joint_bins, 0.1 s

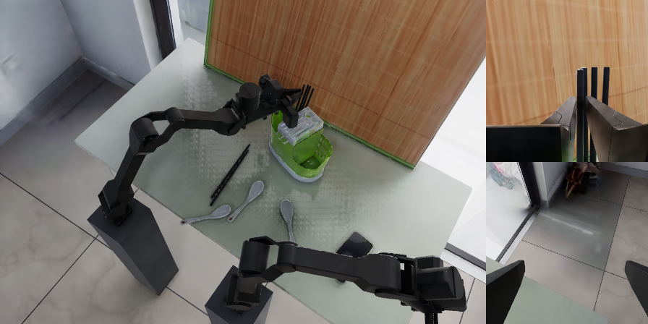R joints -66 93 89 -38 0 1, 188 -649 251, 30 -68 -67, -92 -40 0, 86. L joints -27 123 86 36 0 -2, 563 -64 228, 89 -46 -1, -46 -88 4, 8. Camera -211 -385 1183, 43 29 -86, 56 -83 0

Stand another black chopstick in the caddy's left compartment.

128 128 128 128 128 128 255 128 128 128 128 128 128 42
